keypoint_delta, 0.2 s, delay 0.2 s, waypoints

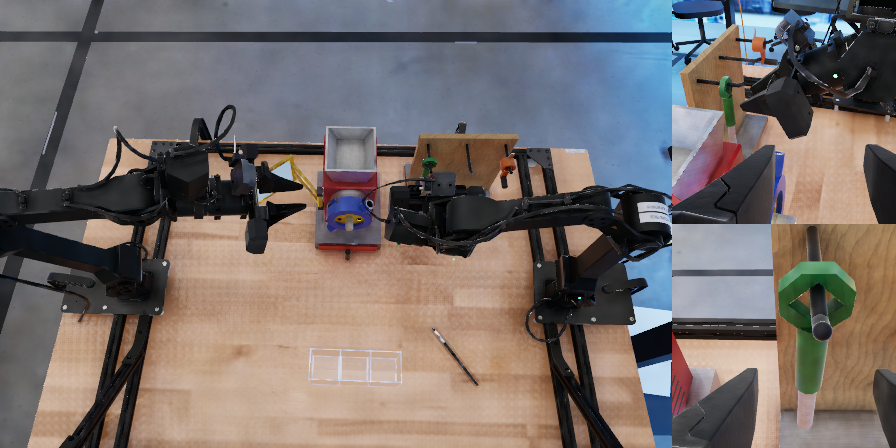R 190 837 484, 0 47 88, 100 1 0, 41. L -65 697 377, 95 26 16, 17 -1 -99, 33. Camera 1022, 0 91 43, 100 0 0

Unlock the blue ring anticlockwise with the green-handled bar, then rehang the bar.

R501515525507499500492499500 L500500500501499495500499504
